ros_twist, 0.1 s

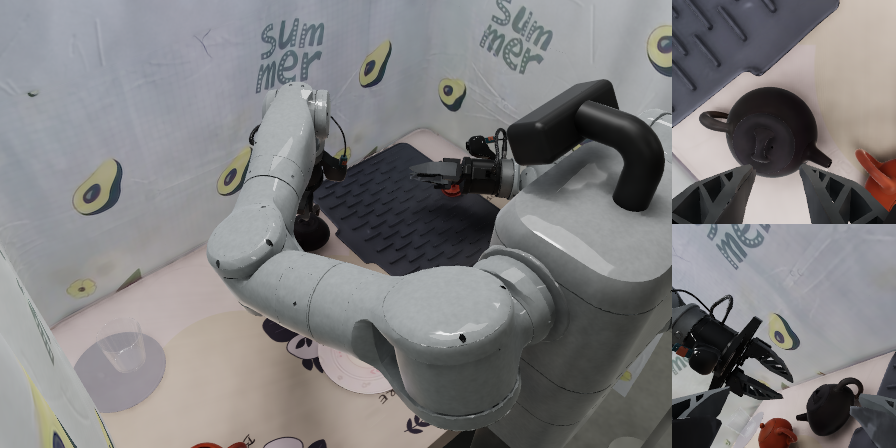R 421 -211 150, 71 70 3, 47 -45 -76, 79. L 522 -13 109, 12 -10 -99, -71 68 -16, 28. Camera -182 495 928, 55 -45 -70, -65 -76 -1

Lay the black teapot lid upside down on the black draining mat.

right_twist: {linear: {x: 0.003, y: 0.005, z: -0.010}, angular: {x: 0.05, y: -0.01, z: 0.08}}
right_gripper: {position: 0.079}
left_twist: {linear: {x: -0.014, y: -0.050, z: -0.009}, angular: {x: 0.09, y: -0.03, z: -0.17}}
left_gripper: {position: 0.027}
